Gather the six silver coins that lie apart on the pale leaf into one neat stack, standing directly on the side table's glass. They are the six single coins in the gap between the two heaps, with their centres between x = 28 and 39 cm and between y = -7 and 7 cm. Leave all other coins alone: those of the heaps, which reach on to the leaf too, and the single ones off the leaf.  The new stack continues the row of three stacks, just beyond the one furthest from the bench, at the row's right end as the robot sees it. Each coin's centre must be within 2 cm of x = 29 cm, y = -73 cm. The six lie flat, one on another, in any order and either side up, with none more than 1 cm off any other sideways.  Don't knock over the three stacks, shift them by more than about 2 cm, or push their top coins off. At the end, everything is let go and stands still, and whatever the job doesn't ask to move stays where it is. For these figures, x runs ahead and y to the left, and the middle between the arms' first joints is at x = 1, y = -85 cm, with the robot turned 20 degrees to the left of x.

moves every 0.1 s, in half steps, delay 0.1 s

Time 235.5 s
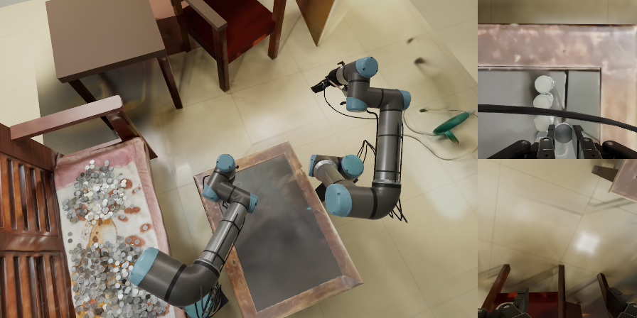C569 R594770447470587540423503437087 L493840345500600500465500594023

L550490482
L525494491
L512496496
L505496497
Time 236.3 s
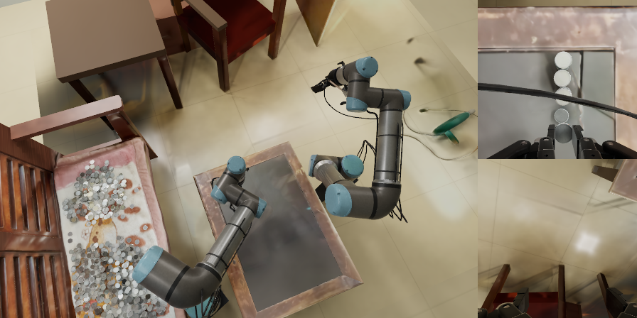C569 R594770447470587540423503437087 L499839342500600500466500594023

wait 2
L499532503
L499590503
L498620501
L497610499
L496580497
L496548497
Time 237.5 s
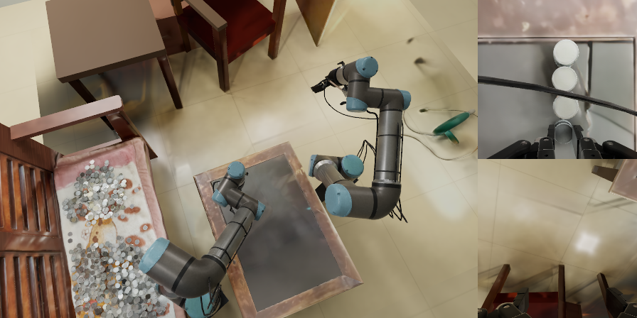C569 R594770447470587540423503437087 L499855342500600500466500594023

L500492500
L500492500
L500492500
L501492502
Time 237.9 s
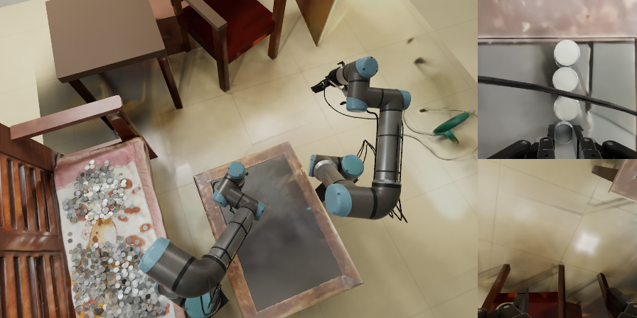C569 R594770447470587540423503437087 L499855342500600500466500594023

L501492502
L501496502
hold
hold
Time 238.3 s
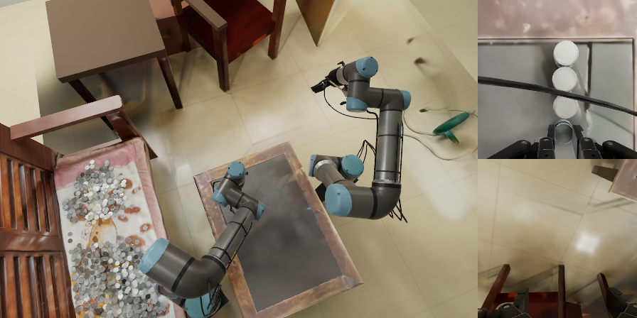C569 R594770447470587540423503437087 L499854342500600500466500594023

hold
L500506500
L500510500
L500512500
L499514498
L499514498
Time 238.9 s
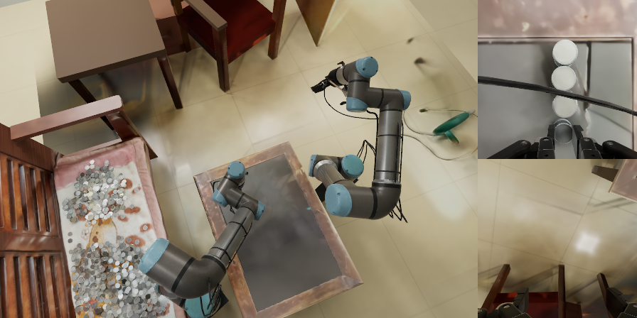C569 R594770447470587540423503437087 L499854343500600500466500594023

L499510498
L499508498498500501514
L499506498498500501509
L499504498498500501509
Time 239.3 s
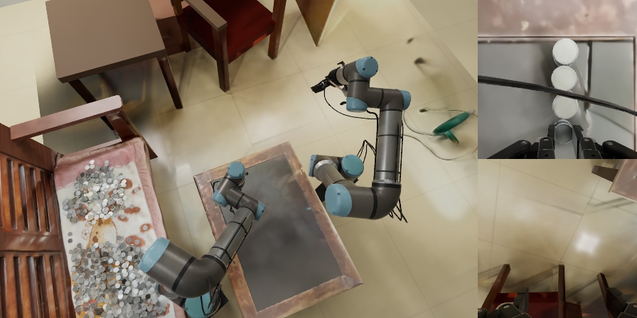C569 R594770447470587540423503437087 L499855343500600500466500594023

L499504498498500501509
L500490500500500500509
L500476500
L500450500500500500528
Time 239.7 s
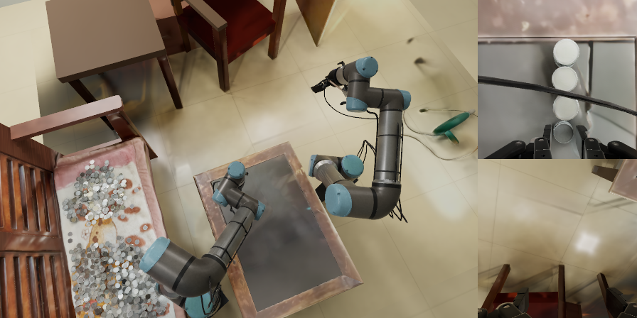C569 R594770447470587540423503437087 L499855342500600499466500594032

L500424500502500499528
L501416502502500499540
L501414502502500499540
L500424500500500500540
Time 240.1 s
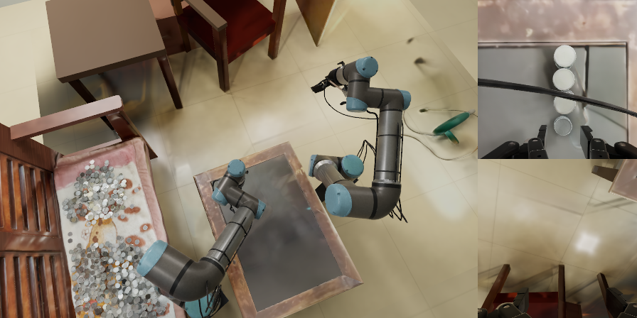C569 R594770447470587540423503437087 L499847342500600500466500594057

L500436500500500500530
L500454500500500500521
L500470500502500499516
L500482500502500499510
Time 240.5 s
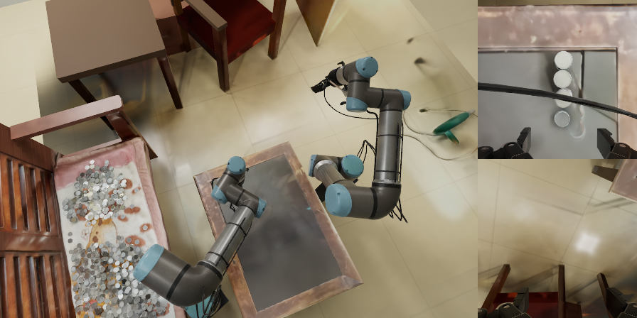C569 R594770447470587540423503437087 L499841342500600499466501594082

L501488502
L501492502
L501494502
L500494500
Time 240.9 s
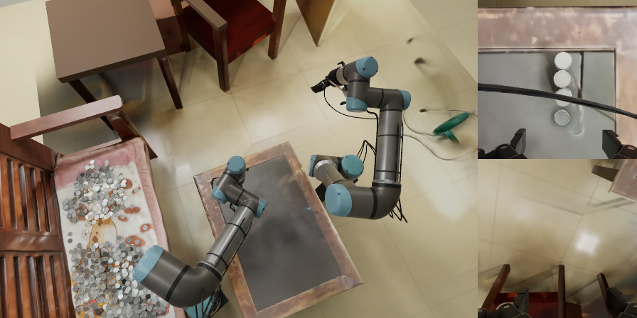C569 R594770447470587540423503437087 L499840342500600500466500594088

hold
hold
hold
hold
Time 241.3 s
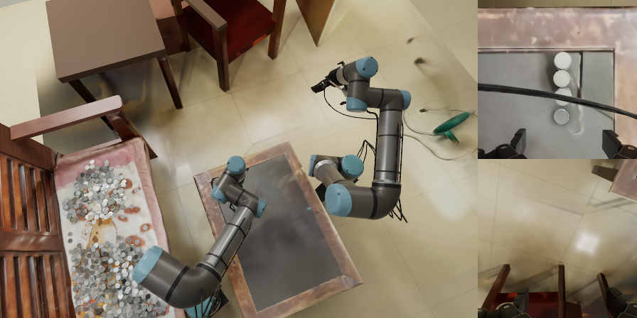C569 R594770447470587540423503437087 L499839342500600500466500594088

hold
hold
hold
hold
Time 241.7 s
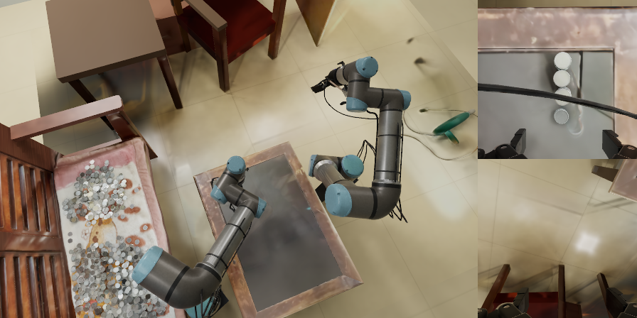C569 R594770447470587540423503437087 L499839342500600500466500594088

hold
hold
hold
hold
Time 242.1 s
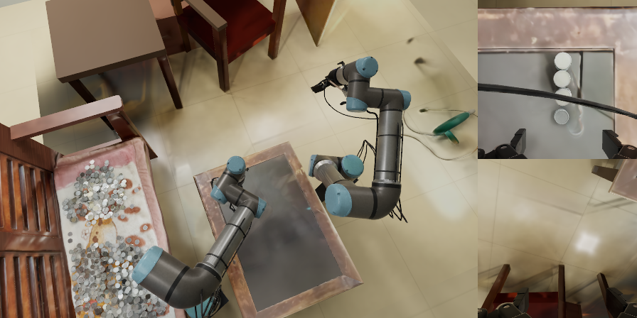C569 R594770447470587540423503437087 L499839342500600500466500594088

hold
hold
hold
hold
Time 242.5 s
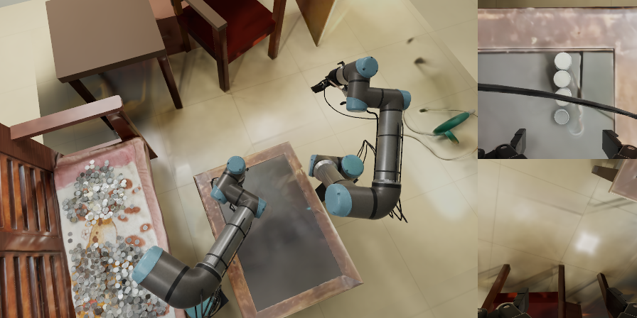C569 R594770447470587540423503437087 L499839342500600500466500594088

done
